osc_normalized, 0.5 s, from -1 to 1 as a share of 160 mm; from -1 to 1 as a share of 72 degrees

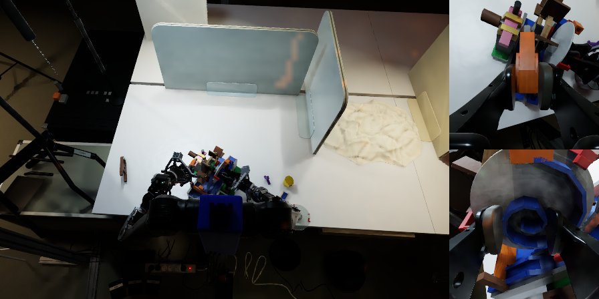R 307 2 127, 52 86 0, 66 -40 -64, 43. L 264 140 253, 61 -34 -71, -21 -94 26, 22. Camera -200 -13 1278, 48 1 -88, 4 -100 1

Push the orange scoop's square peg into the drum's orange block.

[0.000, 0.000, 0.000, 0.000, 0.000, 0.000, 0.31, -0.024, -0.582, -0.243, 0.189, -0.031, -0.194, 0.79]
